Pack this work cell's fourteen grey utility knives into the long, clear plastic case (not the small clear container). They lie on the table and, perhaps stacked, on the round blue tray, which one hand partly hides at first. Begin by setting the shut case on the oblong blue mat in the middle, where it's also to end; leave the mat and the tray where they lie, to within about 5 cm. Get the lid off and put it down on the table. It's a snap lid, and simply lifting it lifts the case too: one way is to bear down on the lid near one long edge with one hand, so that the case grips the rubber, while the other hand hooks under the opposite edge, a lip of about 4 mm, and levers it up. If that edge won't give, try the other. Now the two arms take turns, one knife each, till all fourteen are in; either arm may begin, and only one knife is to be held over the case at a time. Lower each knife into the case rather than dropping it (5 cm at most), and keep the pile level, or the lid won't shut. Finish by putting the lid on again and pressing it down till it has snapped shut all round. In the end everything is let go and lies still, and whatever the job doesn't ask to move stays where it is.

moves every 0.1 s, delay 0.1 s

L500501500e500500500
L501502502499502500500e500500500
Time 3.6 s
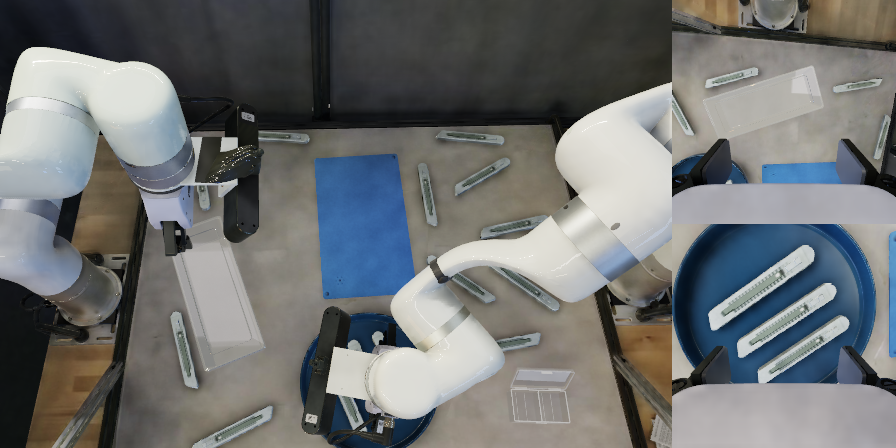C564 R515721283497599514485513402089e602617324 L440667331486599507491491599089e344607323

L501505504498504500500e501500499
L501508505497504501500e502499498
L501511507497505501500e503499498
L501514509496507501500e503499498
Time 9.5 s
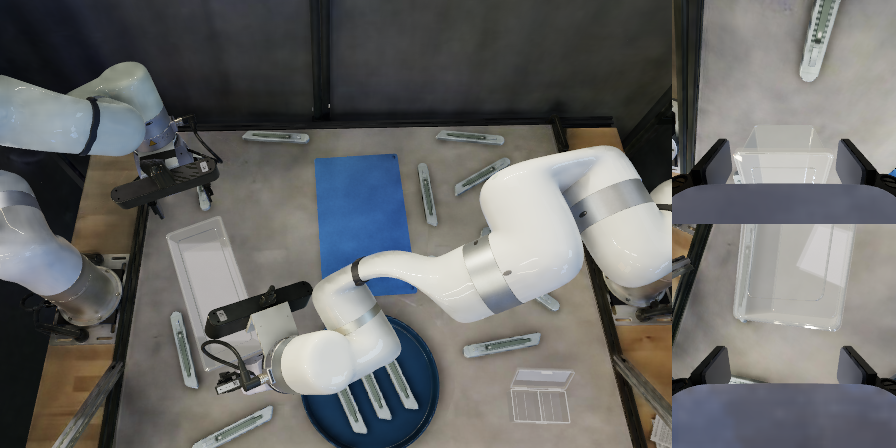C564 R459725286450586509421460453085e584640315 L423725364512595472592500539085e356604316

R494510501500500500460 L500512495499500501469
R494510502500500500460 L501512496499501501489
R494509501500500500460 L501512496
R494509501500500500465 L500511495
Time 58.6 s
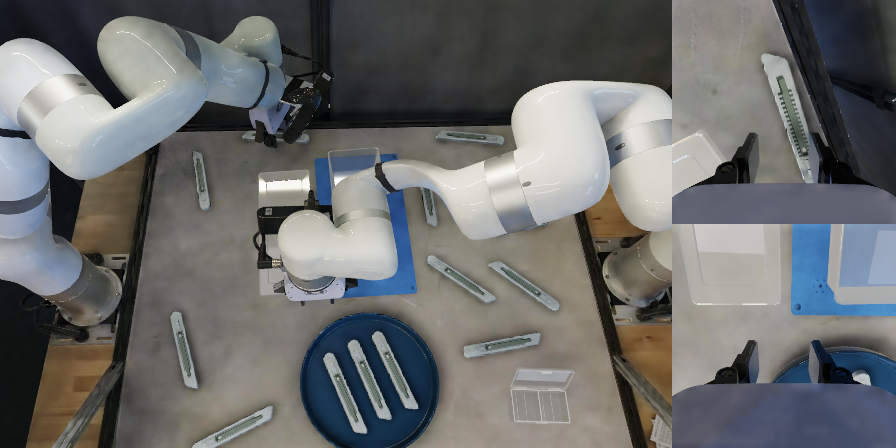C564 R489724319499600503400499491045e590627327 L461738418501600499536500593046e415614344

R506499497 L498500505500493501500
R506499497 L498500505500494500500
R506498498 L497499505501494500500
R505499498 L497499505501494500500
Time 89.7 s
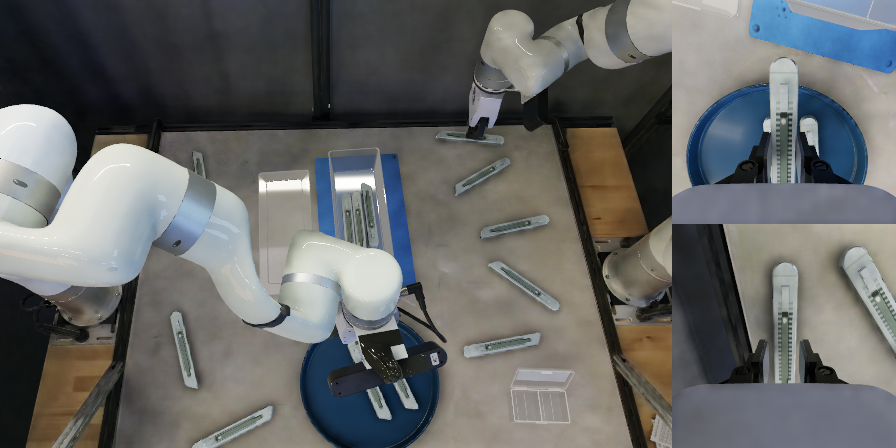C564 R572737421500600500511500599027e623608357 L509725308500600500596500529022e415612320

L511492581500506500490e503501523
L506492581500506500490e502501523
L501492578500506499490e500501522
L497492572500506499490e499501521
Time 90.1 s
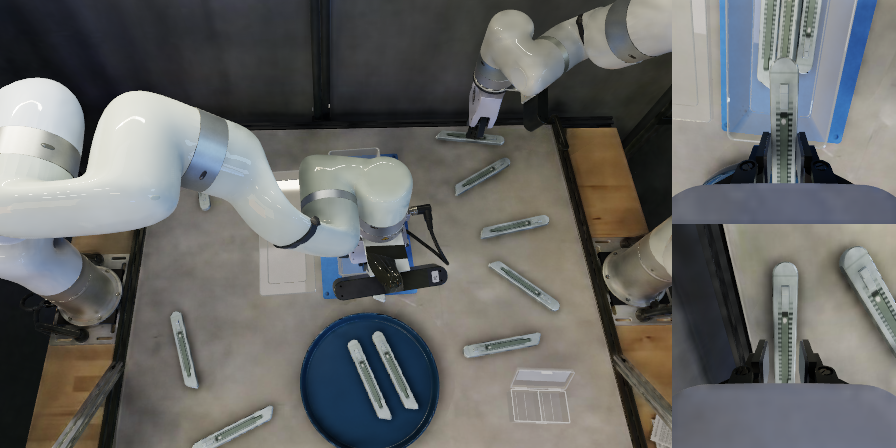C564 R572737421500600500511500599027e623608357 L513722340500600500598500518022e417613329

L494493564500505500490e499501518
L494494553500504500490e499501515
L494496539e499501511
L496498522500501500490e499500507
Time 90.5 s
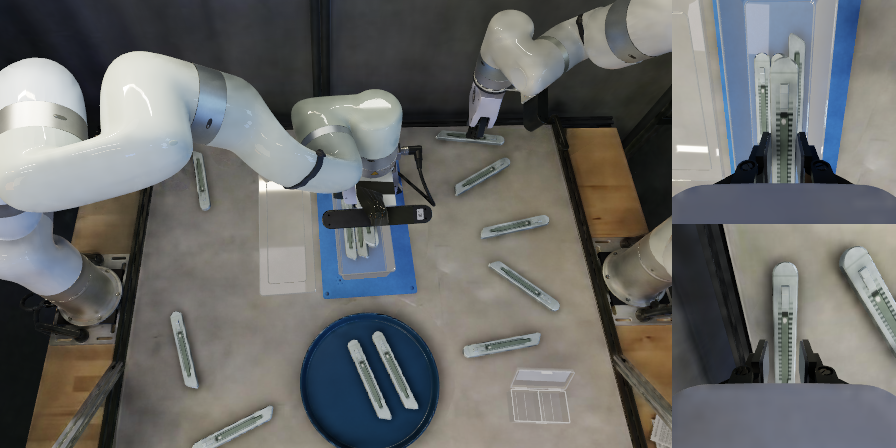C564 R572737421500600500511500599027e623608357 L510719365500600500600500510022e416613335

L498499508e499500503
hold
hold
hold
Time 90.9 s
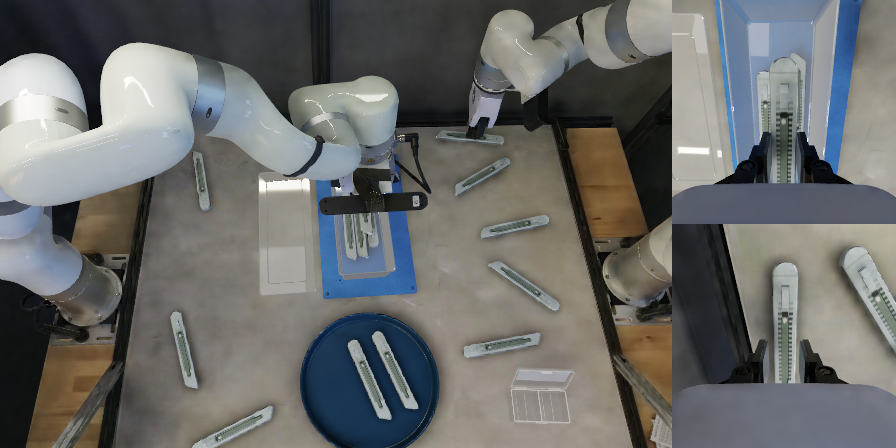C564 R572737421500600500511500599027e623608357 L509719368500600500600500509022e416613337

hold
L500505500
L500511500
L499515500
L499515500
L500514500
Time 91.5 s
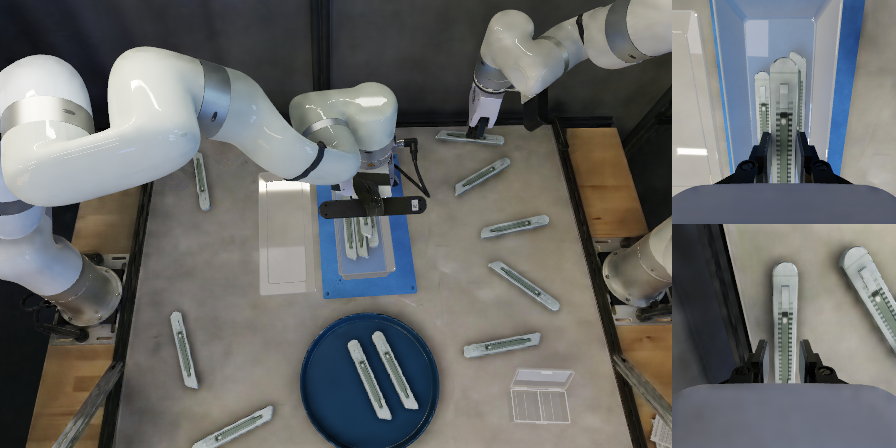C564 R572737421500600500511500599027e623608357 L509723369500600501600500509022e417614337

L499514500
L499514499
L499513499
L499509500
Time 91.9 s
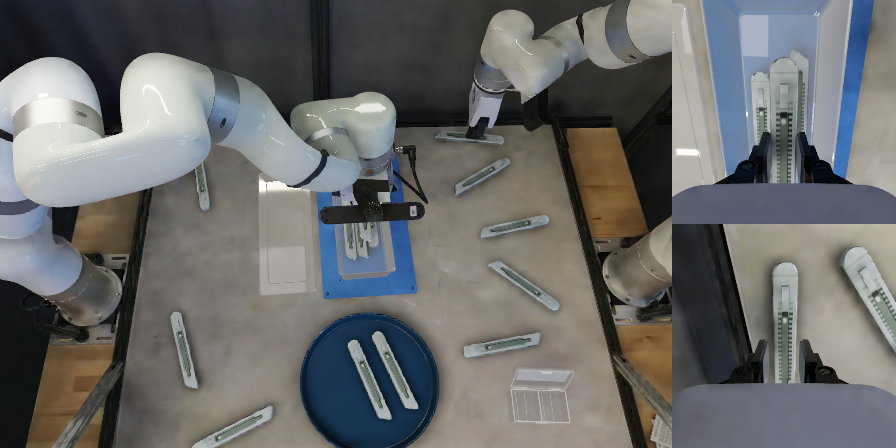C564 R572737421500600500511500599027e623608357 L509728369500600501600500509022e419615338

L499509500
L500509500
L499510499
L500506500
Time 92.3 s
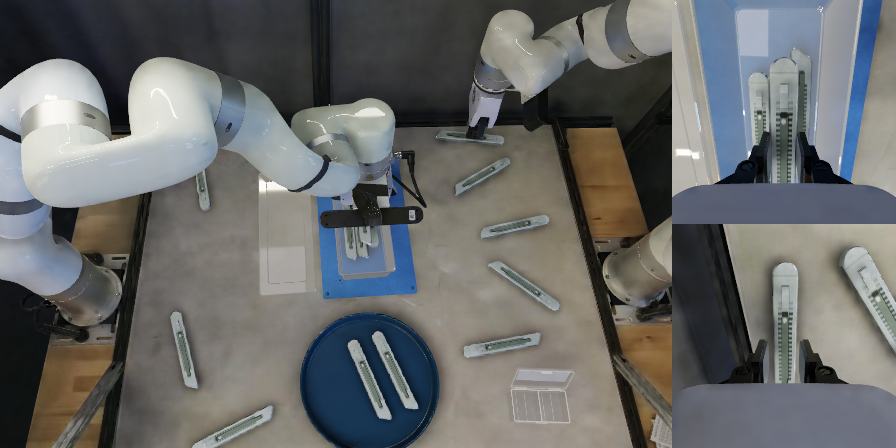C564 R572737421500600500511500599027e623608357 L509732369500600501600500509022e420617338

L500505500
L500506500
L500507500
L499506500
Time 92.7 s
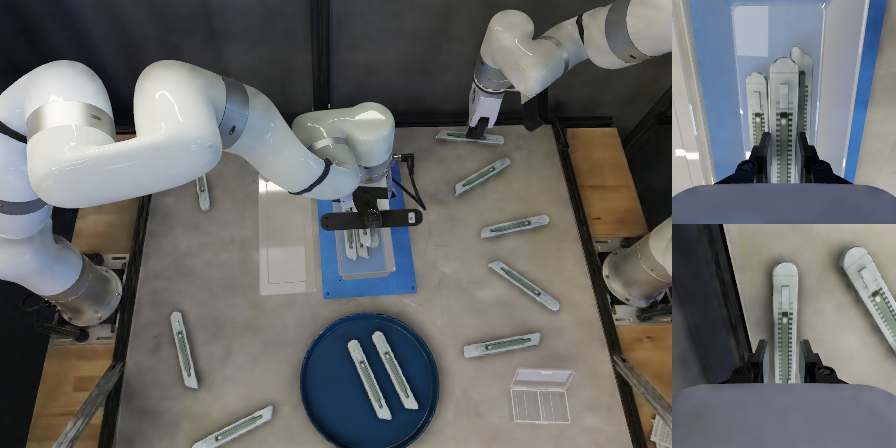C564 R572737421500600500511500599027e623608357 L509734368500600501600500509022e421617339

L499505500
L500504500
L500505500
L500505500
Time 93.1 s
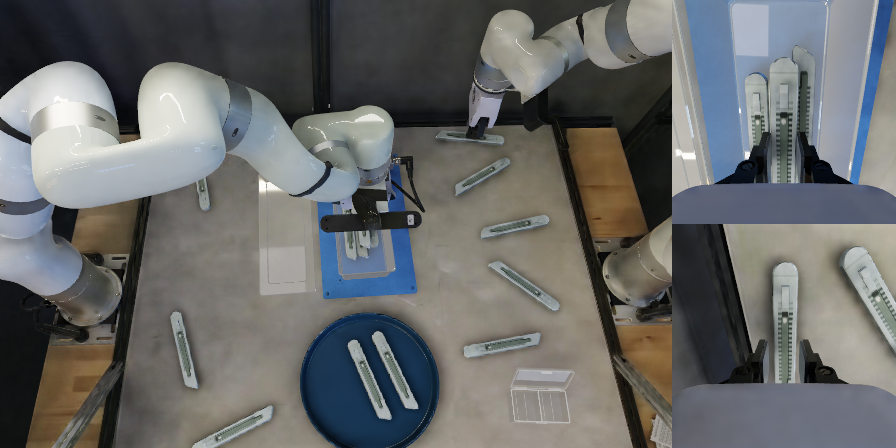C564 R572737421500600500511500599027e623608357 L509735368500600501600500509022e422618339

L500504500
L500503500
L500503500
L500503500
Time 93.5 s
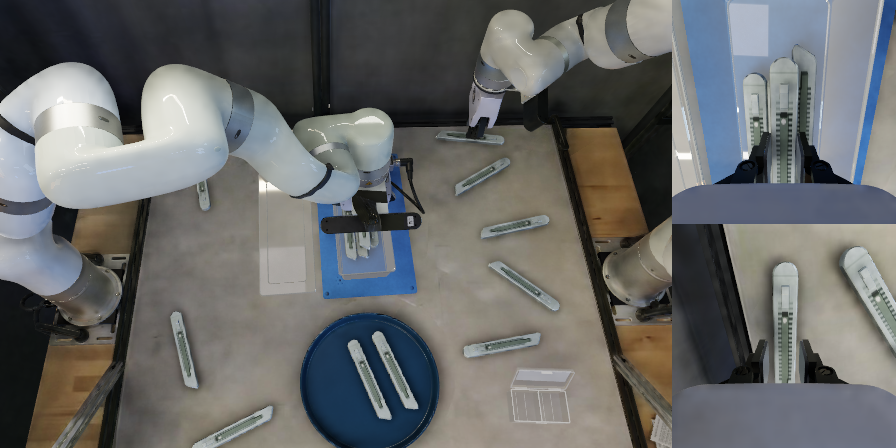C564 R572737421500600500511500599027e623608357 L509737369500600501600500509022e423618339

L500503500
L500503500
L500503500
L500503500
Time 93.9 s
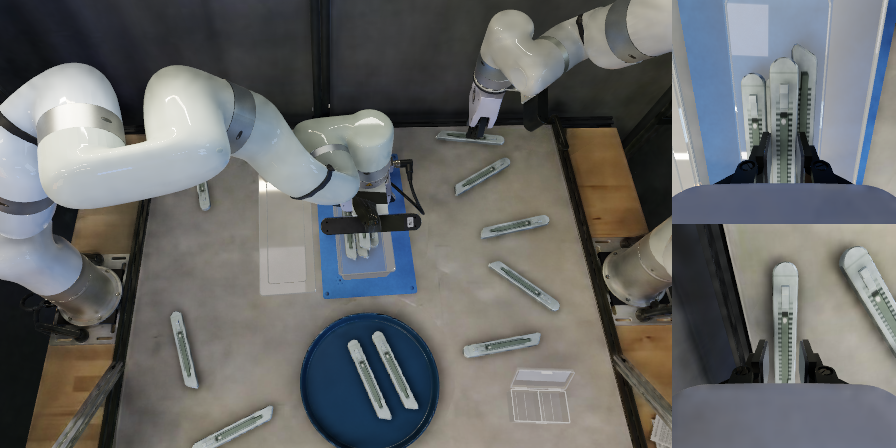C564 R572737421500600500511500599027e623608357 L509738369500600501600500509022e423619339

L500503500
L500502500
L500502500
L500503500
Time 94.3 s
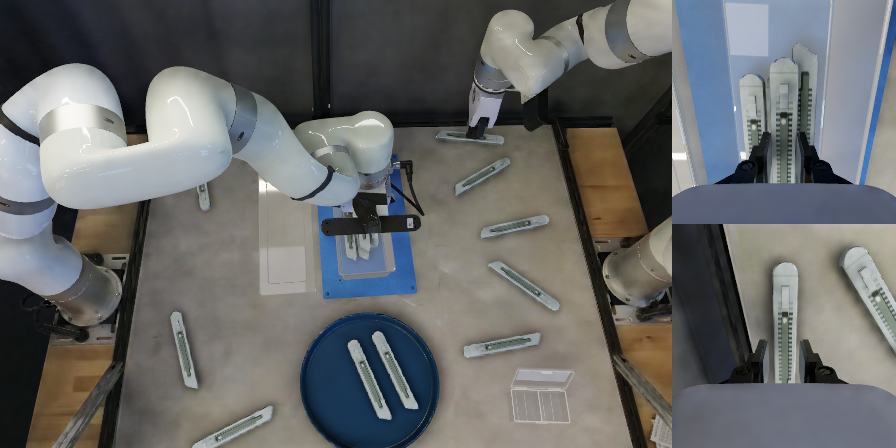C564 R572737421500600500511500599027e623608357 L510739368500600501600500509022e423619339

L500503500
L500503500
hold
hold
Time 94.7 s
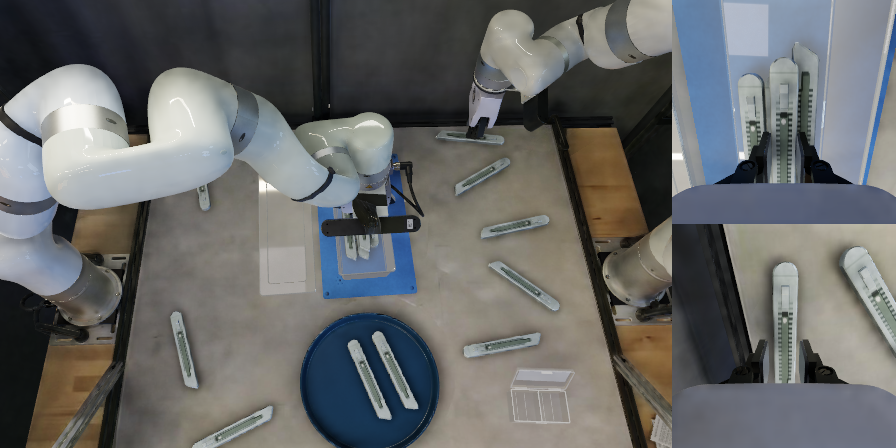C564 R572737421500600500511500599027e623608357 L509740368500600501600500509022e424620339

hold
hold
R500505500500500500518
R500511500500500500518
R501515499499500500513
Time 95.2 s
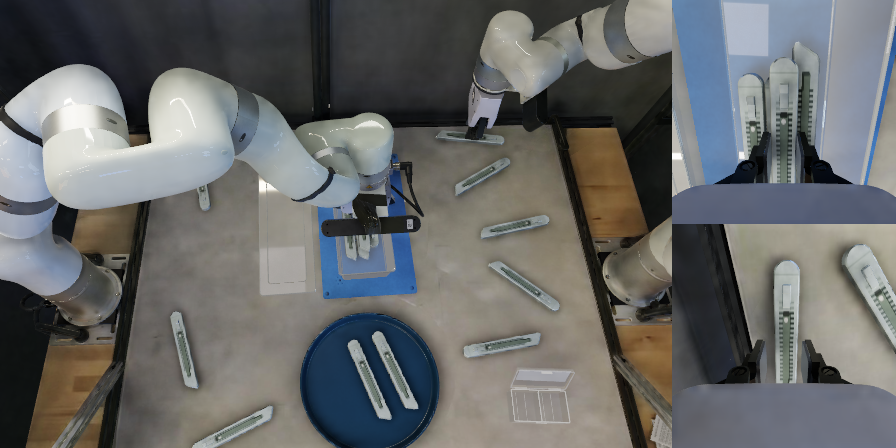C564 R572739422500600501511499599036e623608358 L509740368500600500600500509022e424620339

R501515498
R501509499500500500460 L495499502500500504490
R501503499500500500460 L490498503499500508490
R501500499500500500467 L489497505499500509490
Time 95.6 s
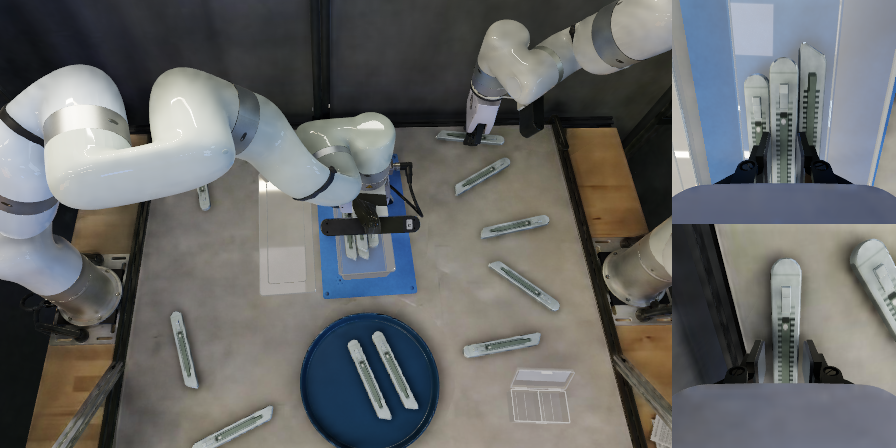C564 R572743421499600500511500599022e620610360 L507739369493600499599507509022e425620339

R501500499500500500479 L490497505500500508490
R501500499500500500479 L490497505500500508490
R500500500500500500479 L489497504499500509490
R500495500 L496498503500500505514
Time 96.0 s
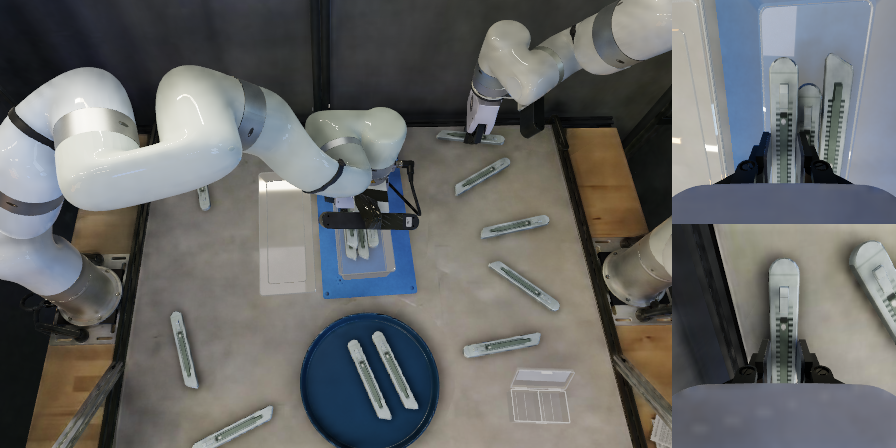C564 R572743421499600500511500599022e621609360 L502738370480598498598520508022e426622340

R500489500 L502499502
R500486501
R500486501 L500500500500500500495
R499485501 L499495500500500500492
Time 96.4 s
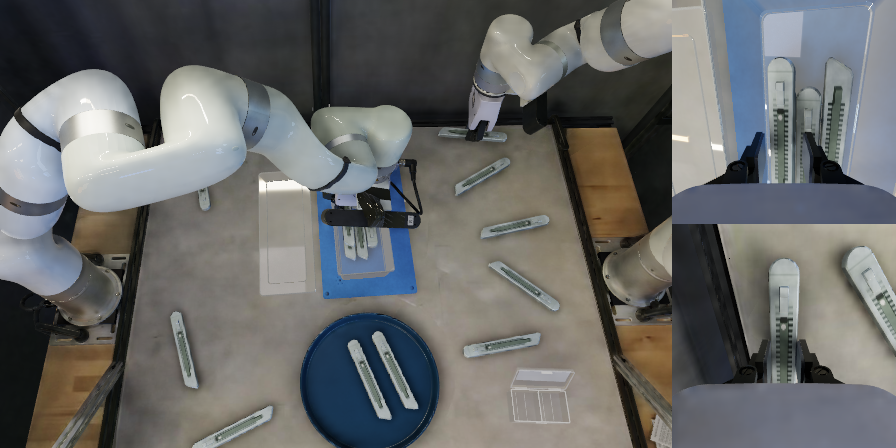C564 R573739421500600500511500599022e623608358 L502738371480598499598520508033e427622340

R499485501 L499489500500500500493
R499485501 L501486501
R499486501 L502485501
R499486501 L502485501
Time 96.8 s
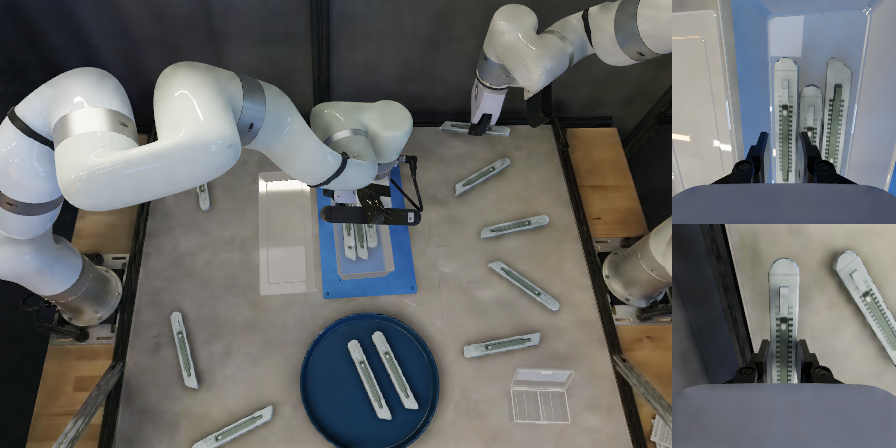C564 R572733421500600500511500599022e626606355 L502734371479598498597521509026e425621340

R499486501 L502485501
R499485501 L502486501
R499485501 L501486500
R499485502 L501485500
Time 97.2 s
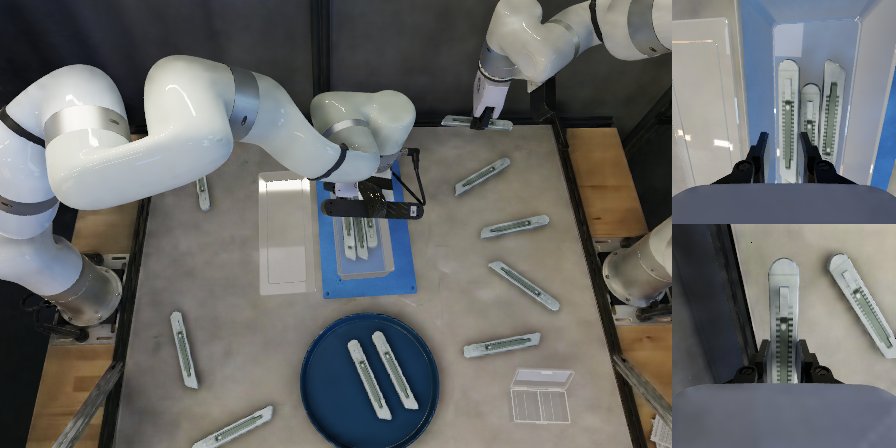C564 R572728421500600500511500599022e628605353 L502729371479598498597521509026e424620339

R499486502 L502485500
R499491501 L502491501
R500497501 L501497501
R500500500
